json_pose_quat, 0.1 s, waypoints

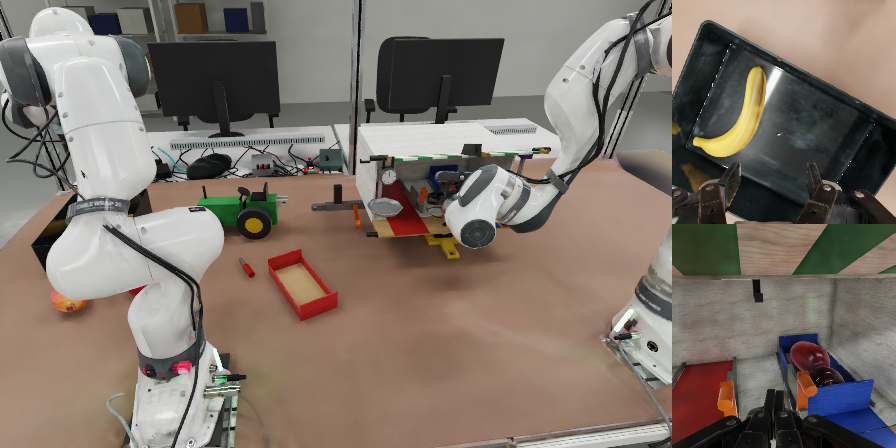R 417 -167 197, 95 -21 -24, -21 -98 3, 0. L 592 874 189, 1 1 -100, -86 -52 -1, 59. Camera -546 287 723, 84 -11 -53, -13 -99 1
{"right": {"position": [0.417, -0.167, 0.197], "rotation": [0.077, 0.784, -0.075, 0.611], "gripper": 0.000}, "left": {"position": [0.592, 0.874, 0.189], "rotation": [0.006, -0.870, 0.492, -0.001], "gripper": 0.059}}

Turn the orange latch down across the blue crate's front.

{"right": {"position": [0.408, -0.175, 0.197], "rotation": [0.086, 0.781, -0.094, 0.612]}, "left": {"rotation": [0.003, -0.871, 0.491, -0.002], "gripper": 0.060}}
